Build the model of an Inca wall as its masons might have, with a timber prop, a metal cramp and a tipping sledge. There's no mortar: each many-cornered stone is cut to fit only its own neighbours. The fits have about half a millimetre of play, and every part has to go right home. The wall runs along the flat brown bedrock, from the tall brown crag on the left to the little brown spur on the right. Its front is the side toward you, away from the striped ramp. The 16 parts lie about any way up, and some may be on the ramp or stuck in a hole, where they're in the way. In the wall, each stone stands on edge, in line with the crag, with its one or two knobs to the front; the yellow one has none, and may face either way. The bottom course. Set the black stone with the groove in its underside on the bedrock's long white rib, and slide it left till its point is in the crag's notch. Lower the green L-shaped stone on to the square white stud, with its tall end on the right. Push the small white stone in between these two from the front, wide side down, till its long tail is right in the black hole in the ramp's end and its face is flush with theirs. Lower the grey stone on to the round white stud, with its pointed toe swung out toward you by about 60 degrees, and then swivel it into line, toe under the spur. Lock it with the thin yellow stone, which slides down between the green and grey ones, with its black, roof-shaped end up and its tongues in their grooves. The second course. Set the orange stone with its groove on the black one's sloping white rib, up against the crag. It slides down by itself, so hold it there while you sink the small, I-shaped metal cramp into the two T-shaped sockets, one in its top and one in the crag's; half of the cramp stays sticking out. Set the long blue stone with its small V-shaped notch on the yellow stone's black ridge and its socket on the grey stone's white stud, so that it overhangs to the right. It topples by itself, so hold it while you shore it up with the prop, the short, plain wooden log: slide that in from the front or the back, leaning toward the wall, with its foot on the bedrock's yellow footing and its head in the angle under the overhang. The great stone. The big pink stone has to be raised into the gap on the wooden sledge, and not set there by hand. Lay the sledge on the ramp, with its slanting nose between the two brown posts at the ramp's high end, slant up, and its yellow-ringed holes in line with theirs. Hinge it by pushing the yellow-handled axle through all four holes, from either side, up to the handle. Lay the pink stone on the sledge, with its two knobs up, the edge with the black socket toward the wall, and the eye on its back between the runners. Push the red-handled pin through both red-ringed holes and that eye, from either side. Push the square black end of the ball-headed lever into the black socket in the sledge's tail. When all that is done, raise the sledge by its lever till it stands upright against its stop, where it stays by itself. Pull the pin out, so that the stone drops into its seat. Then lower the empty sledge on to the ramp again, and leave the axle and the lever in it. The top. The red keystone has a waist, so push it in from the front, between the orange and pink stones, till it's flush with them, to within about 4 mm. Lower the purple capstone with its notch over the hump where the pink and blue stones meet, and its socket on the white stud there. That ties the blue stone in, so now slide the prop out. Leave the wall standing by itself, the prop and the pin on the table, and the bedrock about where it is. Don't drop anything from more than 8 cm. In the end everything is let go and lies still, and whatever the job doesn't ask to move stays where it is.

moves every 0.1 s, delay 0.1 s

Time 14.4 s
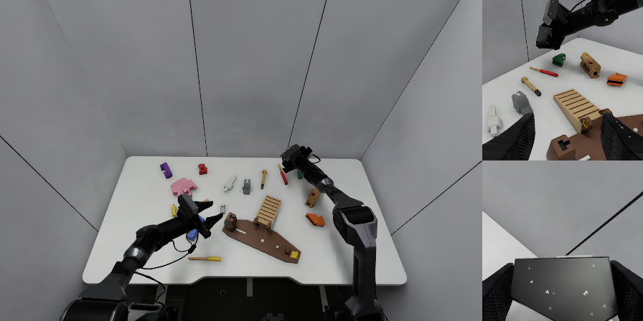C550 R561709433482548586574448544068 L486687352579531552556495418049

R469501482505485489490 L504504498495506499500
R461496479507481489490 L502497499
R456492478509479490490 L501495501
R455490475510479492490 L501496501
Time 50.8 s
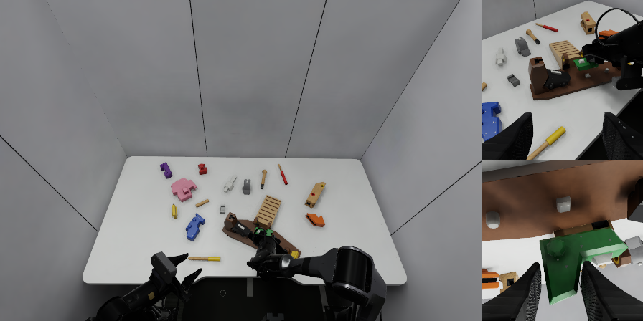C550 R530724346517569570411480542029 L469690310564545563570500429052

R503515497
R503515497
R503514497
R504512497
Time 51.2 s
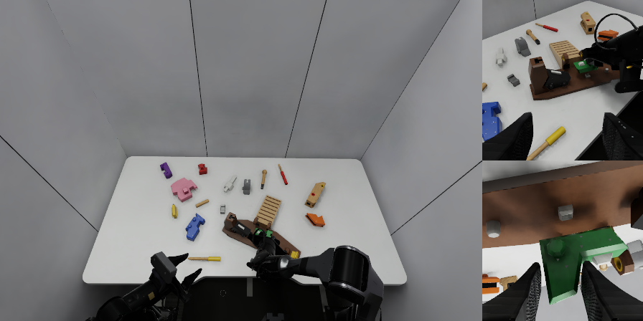C550 R530726346517569570411480542029 L469690310564545563570500429053

R504510497
R503509497
R503509497
R503509497
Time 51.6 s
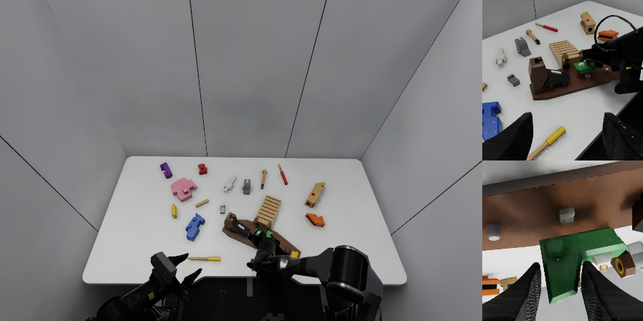C550 R530727346517569570411480542029 L469690310564545563570500429052

R503507498
R502504499
R501502500
hold
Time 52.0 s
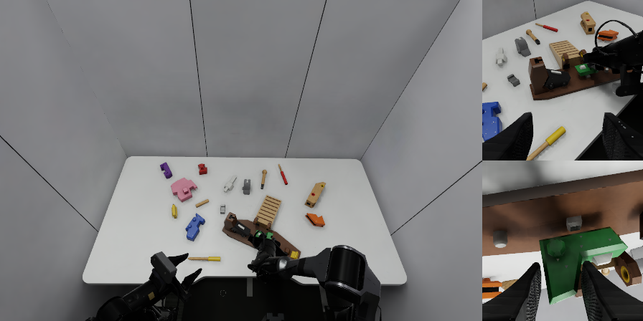C550 R531729345518569570411481541029 L469690310564545563570500429052

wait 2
R500501498
R499502497499500501490
R499503496
R499504496
R499503497
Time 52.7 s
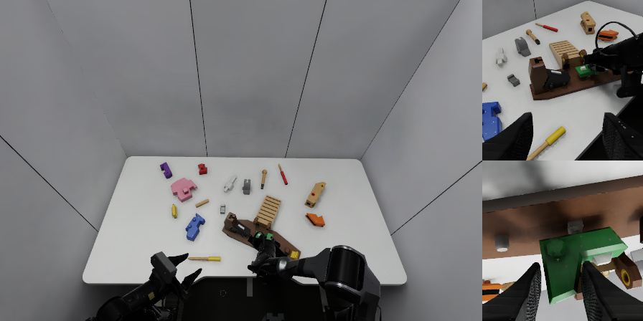C550 R531729344517569570411481541029 L469690310564545563570500429052

R500502498
hold
hold
hold
